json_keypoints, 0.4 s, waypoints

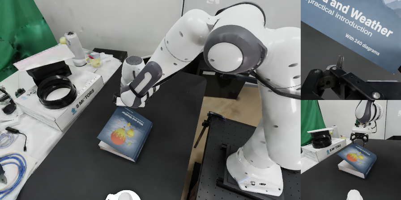R 631 -111 108, 23 -1 -97, 87 45 20, 83. Camera 282 406 842, 24 -62 -75, -93 -36 0
{"arm": {"points": [603.7, -109.7, 224.6, 585.8, -134.5, 97.5, 675.8, -87.8, 117.8]}}

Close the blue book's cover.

{"arm": {"points": [617.4, -113.8, 159.7, 596.9, -137.8, 32.8, 686.5, -89.1, 51.5]}}
